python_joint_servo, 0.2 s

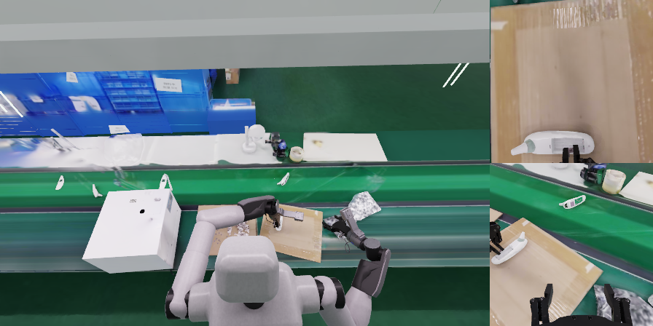R joints -23 25 49 -111 1 34 68, 365 -433 173, 77 29 -57, 38 -93 3, 70. L joints -80 -11 113 -57 -44 37 -38, 422 -184 45, 8 -27 -96, -96 26 -15, 6. Camera -108 16 1240, 64 -2 -77, -5 -100 -2
right.servo_j([-0.403, 0.437, 0.858, -1.933, 0.022, 0.595, 1.189])
right.gripper.move(0.070)
left.servo_j([-1.399, -0.187, 1.971, -1.003, -0.769, 0.650, -0.661])
left.gripper.move(0.006)

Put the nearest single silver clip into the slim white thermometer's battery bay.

left.servo_j([-1.349, -0.190, 1.925, -0.967, -0.680, 0.647, -0.707])
left.gripper.move(0.003)
